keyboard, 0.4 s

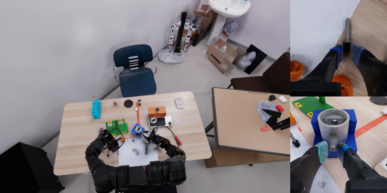R -43 1199 355, -82 28 49, 52 1 86, 13. L -253 1239 232, 24 90 -35, -83 0 -56, 12. Camera 1251, -2 87 50, 100 2 0

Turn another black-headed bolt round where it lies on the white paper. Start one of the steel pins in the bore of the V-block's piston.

R> a2 w1 z15 L> z18
